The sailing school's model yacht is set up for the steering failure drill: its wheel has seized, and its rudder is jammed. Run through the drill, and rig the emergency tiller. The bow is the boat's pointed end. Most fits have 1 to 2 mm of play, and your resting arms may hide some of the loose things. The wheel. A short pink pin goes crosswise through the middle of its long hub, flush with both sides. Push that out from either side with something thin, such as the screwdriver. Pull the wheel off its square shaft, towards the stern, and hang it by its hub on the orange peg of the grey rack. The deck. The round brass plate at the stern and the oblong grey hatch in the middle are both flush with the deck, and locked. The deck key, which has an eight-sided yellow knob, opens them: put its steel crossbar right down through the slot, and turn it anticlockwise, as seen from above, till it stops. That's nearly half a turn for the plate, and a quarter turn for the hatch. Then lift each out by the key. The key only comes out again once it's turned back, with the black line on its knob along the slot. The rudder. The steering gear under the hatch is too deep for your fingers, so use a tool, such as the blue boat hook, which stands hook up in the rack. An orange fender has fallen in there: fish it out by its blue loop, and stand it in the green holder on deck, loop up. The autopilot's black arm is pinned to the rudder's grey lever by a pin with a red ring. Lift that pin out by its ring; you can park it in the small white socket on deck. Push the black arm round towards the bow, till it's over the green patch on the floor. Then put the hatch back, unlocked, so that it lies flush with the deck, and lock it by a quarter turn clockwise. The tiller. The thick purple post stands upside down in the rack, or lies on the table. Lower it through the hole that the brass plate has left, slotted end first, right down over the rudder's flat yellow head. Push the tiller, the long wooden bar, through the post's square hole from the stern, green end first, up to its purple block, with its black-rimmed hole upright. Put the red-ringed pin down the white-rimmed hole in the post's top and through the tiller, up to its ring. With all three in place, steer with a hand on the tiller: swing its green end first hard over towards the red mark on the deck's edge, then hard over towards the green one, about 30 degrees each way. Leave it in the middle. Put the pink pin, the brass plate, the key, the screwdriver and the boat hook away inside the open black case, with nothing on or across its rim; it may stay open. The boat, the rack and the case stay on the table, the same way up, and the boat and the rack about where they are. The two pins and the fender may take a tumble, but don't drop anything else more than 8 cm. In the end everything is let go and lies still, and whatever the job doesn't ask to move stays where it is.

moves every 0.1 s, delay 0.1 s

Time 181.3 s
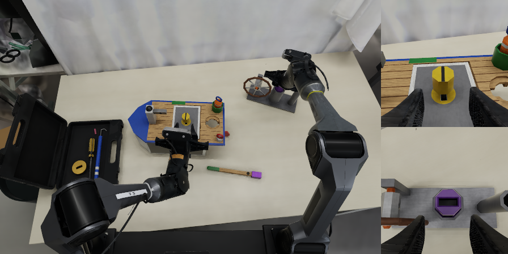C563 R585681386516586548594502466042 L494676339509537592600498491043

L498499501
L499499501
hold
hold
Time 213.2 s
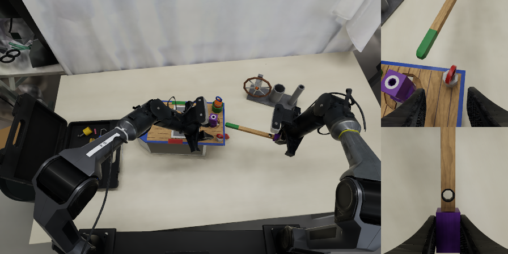C563 R569681328476597505530503595020 L515673332568572510513501401039

R490498510 L503499496498502499500
R495497508 L503499497
R497496507 L503499497
R499496507503501499490 L502499497
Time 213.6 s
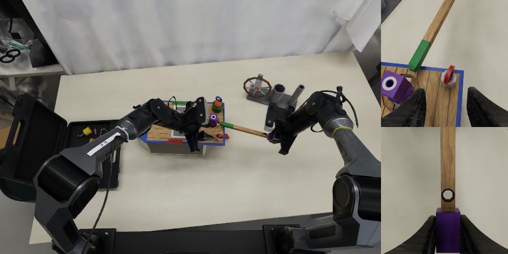C563 R566682329476597504531504595020 L515673331569572509512501401039

R500496506503501499490 L502499498
R501496506503501499490
R501496506
R501496505
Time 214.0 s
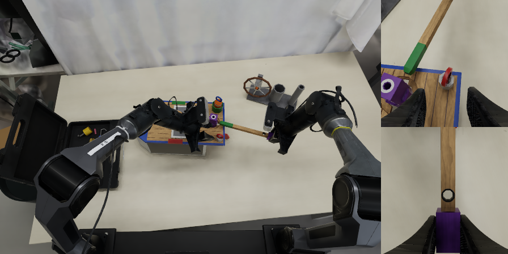C563 R566682330476597505531503595020 L516673331569572507511499401039

R501497503
R501498502
hold
hold
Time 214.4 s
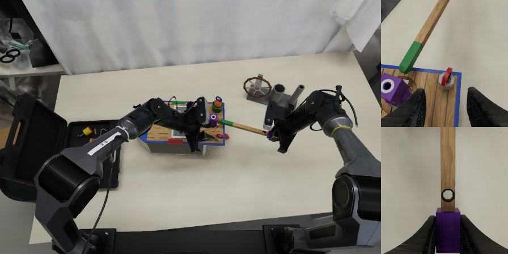C563 R566681331477597506532502595020 L516673331569572507511499401039

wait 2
R499499500 L502502500
R498499500 L505504499
R496499501500500501490 L509508499
R494499501499501502490 L514512500
R494500501 L517514501
R494501501 L518515503
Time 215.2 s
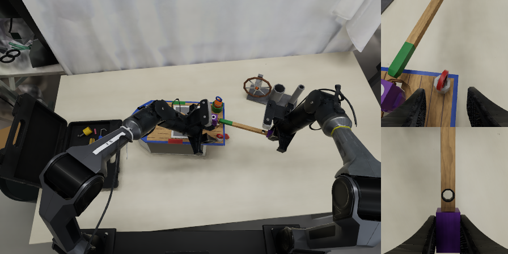C563 R565681331477597507532501595020 L518676330569572505510497401039

R495501500 L516513503
R496502500 L514511503
R497502499 L510507503
R497502499 L507505503502500499500
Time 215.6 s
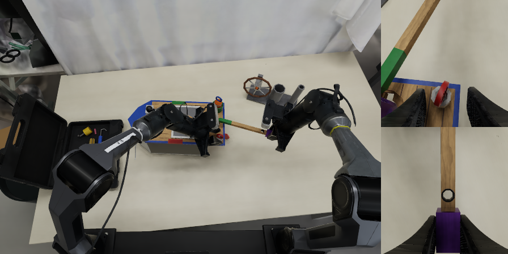C563 R564680332477597507532501595020 L523681330569572505510497401039

R496502499 L504502502
R496502500 L503500502
R495502501 L502500502
R494501502 L502500502
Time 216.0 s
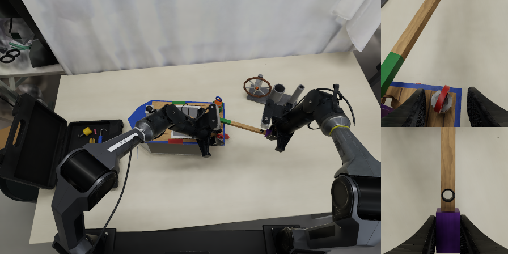C563 R564680332476597507532502595020 L524682330570572505510497401039

R493500503 L501500502
R493500503 L501499502
R493500502
R494500502
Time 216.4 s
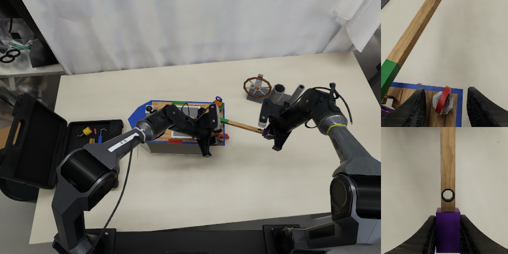C563 R561680332476597506532502595020 L524682331570572506510498401039

R495500502 L500500501500500500460
R497500502 L500500500500500500460
R498500501 L500500500500500500476
L500500500500500500495
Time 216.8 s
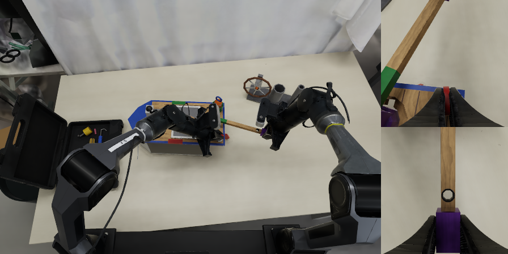C563 R560681333476597506532502595020 L525682331570571507511499401005

hold
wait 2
R499500501499500500508 L500498499499500501508
R498499501 L499495499
R496499502 L499490499
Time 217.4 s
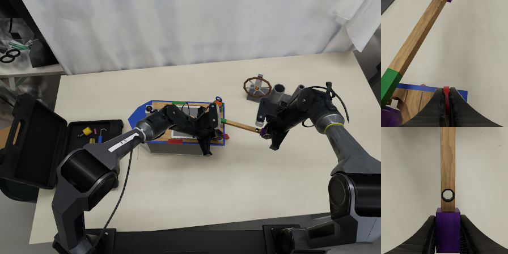C563 R560681333476597506532502595020 L525682332570571507511499401004

R495499501 L499486498
R494499502499499500500 L499480498
R494499502 L499476499
R493499503 L498475499
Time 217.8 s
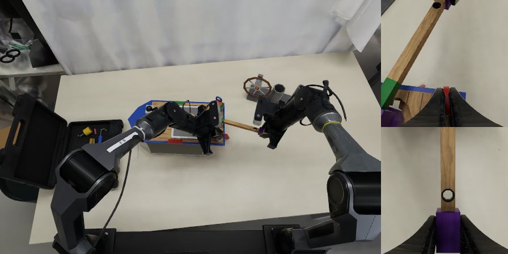C563 R558680334475597505532503595020 L525679332569572507511498401004

R491499503499499499500 L497476500
R490499504 L489479502501499499500
R490499504 L482481505
R492500503 L470485509501497498500
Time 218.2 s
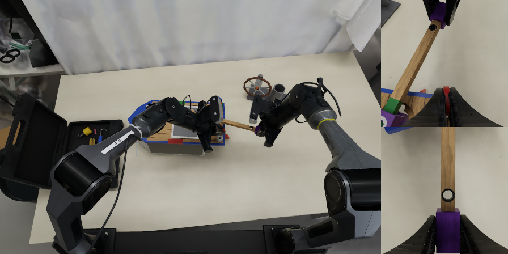C563 R554680335475597504531504595020 L524671332570571507511499401004

R493500503 L460491511500496498500
R496500501 L455494512499496498500
L455494512499496498500
L458493510500496498500
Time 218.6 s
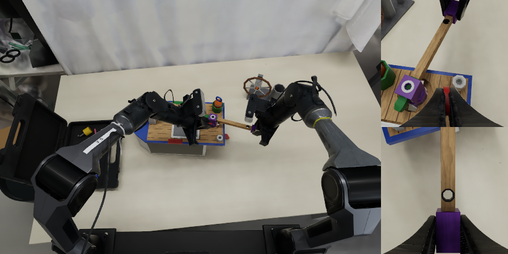C563 R552680335475597504531504595020 L510668336571570511516499401005

L461494509500497498500
L472495505
L481497502499499499500
L490498498
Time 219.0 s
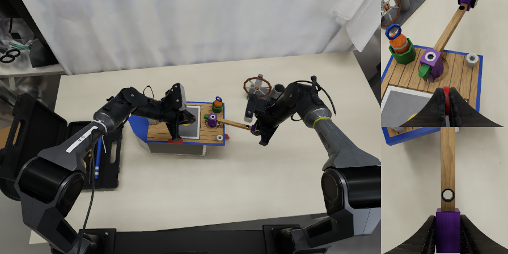C563 R552680335476597504531504595020 L500666340572568514519500402005

L495499496
L497499496
L498499496
L498499496
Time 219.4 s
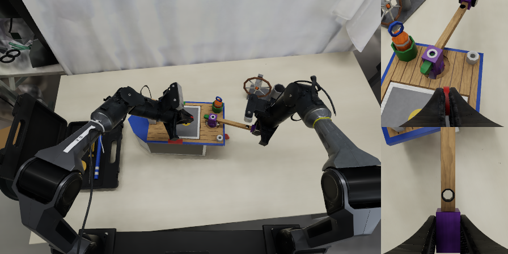C563 R552680336476597504531504595020 L499666339572568514519499402005

L498499498
L498500499
hold
hold
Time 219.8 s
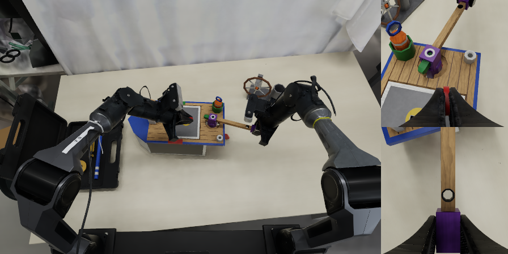C563 R552680336476597504531504595020 L499666338572568513519499402005

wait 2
R499501501
R497501502
R492501503
R488501504
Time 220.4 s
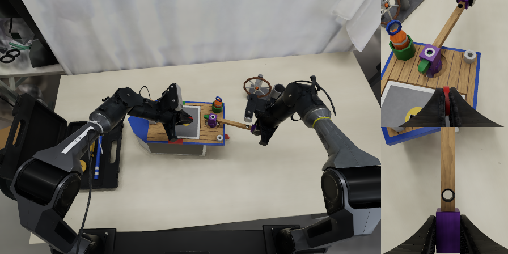C563 R552680336477597504530503595020 L499666339572568513519499402005

R484502505
R482502506
R482501507
R481501507
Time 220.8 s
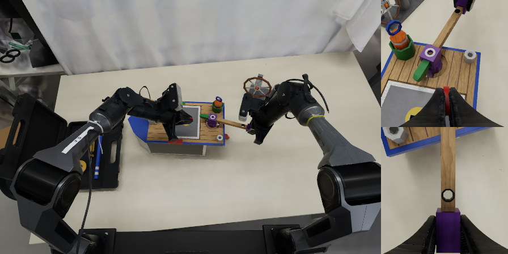C563 R548680337477597504531504595020 L499666339572568513519499402005

R482501507
R483501507
R484501506
R486501505500500502500
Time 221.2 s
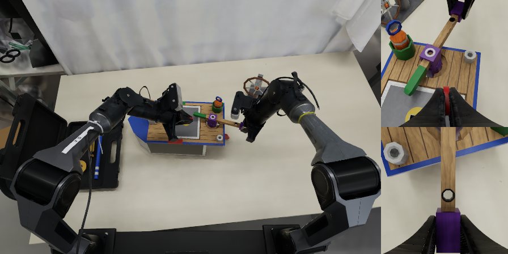C563 R542681338477597503531504595020 L499666339572568513519499402005

R490500504
R493500503
R495500502
R496500501
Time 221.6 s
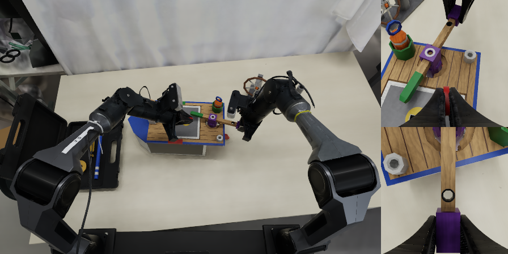C563 R540681339477597503530504595020 L499666339572568513519499402005

R496500501
R496500501
R497499501
R498499501
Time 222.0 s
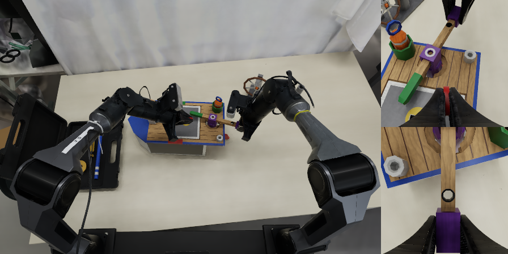C563 R540681339476597503530505595020 L499666339572568513519499402005

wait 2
R498499501
R496499502
R491499503
R488500504
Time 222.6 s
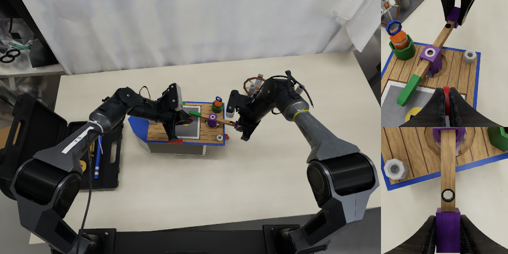C563 R538681340476597503530505595020 L499666339572568513519499402005

R486500505
R486500505501500499500
R485500505
R485500506
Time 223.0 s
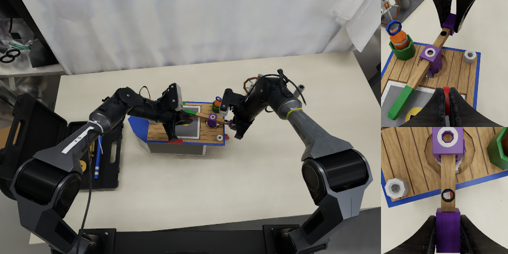C563 R534681341475597503531505595020 L499666339572568513519499402005

R486500506
R487500505
R490500504
R492500503
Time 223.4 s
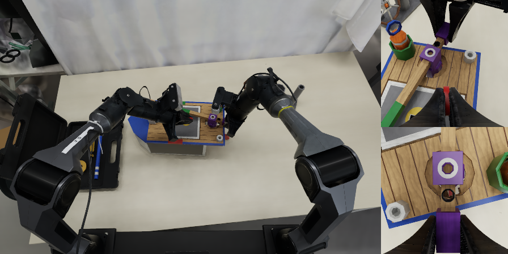C563 R528681343475597504531504595020 L499666339572568513519499402005

R494500503
R495500502
R496500502
R496500502
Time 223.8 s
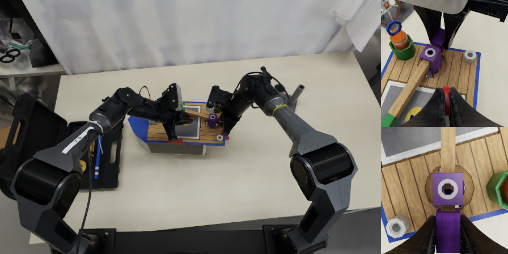C563 R524681344474597504531504595020 L499666339572568513519499402005

R498500501
R499500501500499499500
hold
hold
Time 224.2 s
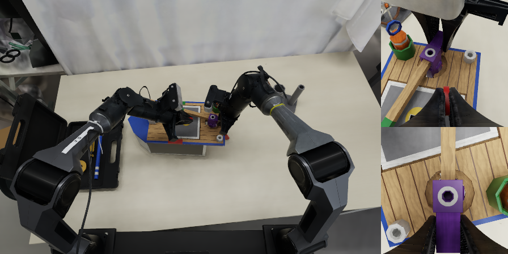C563 R523681345475597503531505595020 L499666339572568513519499402005

hold
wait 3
R499500501501500500516 L500500500500500500490
R499500501501500500516
R501501500500500500509
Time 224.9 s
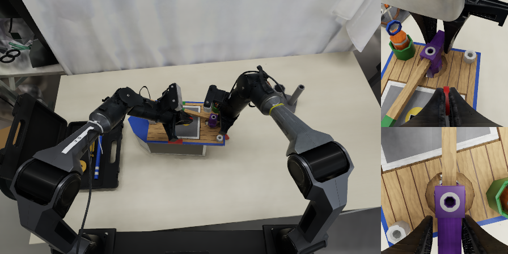C563 R523681345475597504530504595031 L499666339572568513519499402004

R504501500
R504501500
R503501499
R502501499
R502501499
R506499498
R509498498
R516495494
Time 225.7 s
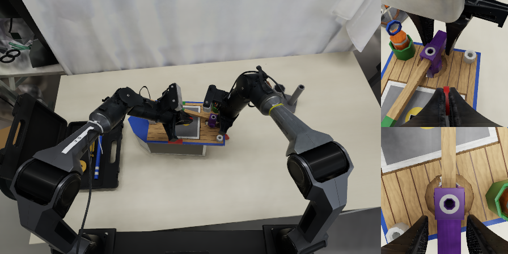C563 R523681345475597504530503595035 L499666338572568513519499402004

R520491490
R523488488501501501500 L504500501
R523486487502502503500 L508500502
R518487485506505510500 L515499505
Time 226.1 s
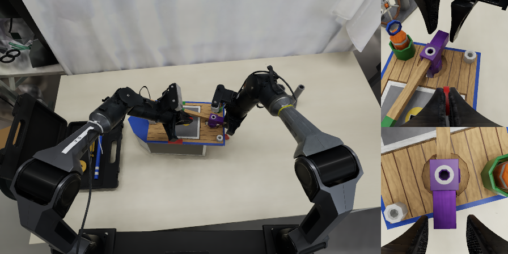C563 R530679343475597505532503595035 L499666338572568513519499402004

R513488484510508517500 L522499510501500501496
R508488485516512524500 L528500513500500502496
R505487486519515528500 L529502514500499503496
R504486488520516529500 L529502514500499503496
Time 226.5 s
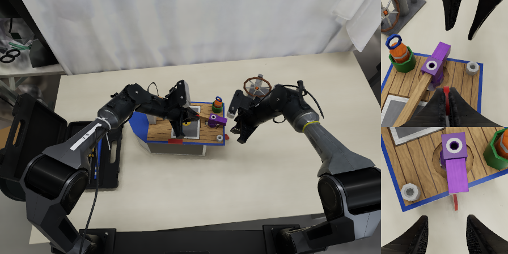C563 R535676337457589516541503591035 L505665341572568512518499402004

R504486489520515528500 L529502514500499503496
R503488493515512520500 L528502514
R502490496511508513500 L526503513500499503496
R501493499506504506500 L520507509
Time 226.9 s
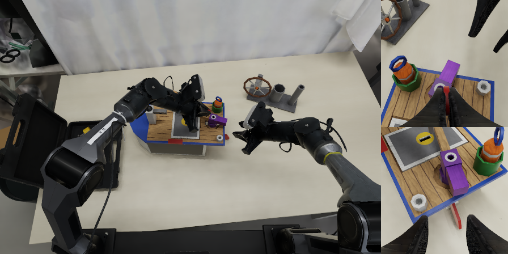C563 R536673334439569538555502584035 L514665346570570513519499402004

R500496499504501503500 L514510506
R500497499 L508511503
R500498498 L505511502
R500498498 L504507502
